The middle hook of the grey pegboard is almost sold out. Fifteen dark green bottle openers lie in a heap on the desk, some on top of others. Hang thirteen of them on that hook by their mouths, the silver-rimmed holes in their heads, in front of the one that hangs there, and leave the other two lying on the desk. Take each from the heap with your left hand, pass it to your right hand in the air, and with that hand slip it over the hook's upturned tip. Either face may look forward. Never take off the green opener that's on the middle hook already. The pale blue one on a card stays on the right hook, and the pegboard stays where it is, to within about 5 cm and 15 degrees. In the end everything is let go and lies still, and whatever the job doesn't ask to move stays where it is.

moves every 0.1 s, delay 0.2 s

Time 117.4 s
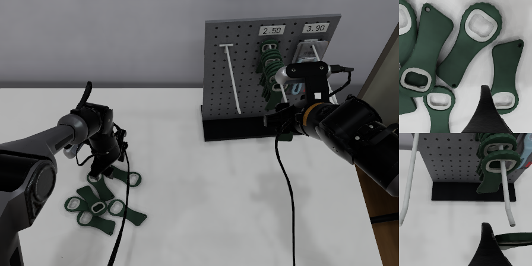C558 R550629345500577564600494507045 L447697347498600496537504593049

R496500516 L501521503
R496500515502500502490 L500515503
R497499511 L500509504
R498498507 L501504504
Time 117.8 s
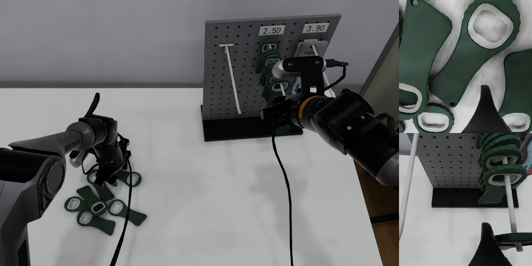C558 R549631351500576565600494507045 L447706346499600496536505593049

R498496504 L501503504
R498496503 L501503503
R497496502 L500503503
R497496501 L500503503
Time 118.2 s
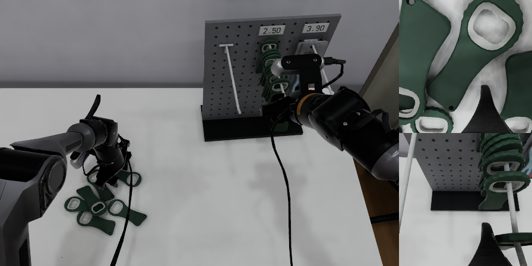C558 R549632353500576565600494507045 L447707346499600496536504593049

R497496501 L501503503
R497496501 L501503503
R498496501 L501503503
R498497500 L501503503
L501503503
L500503503
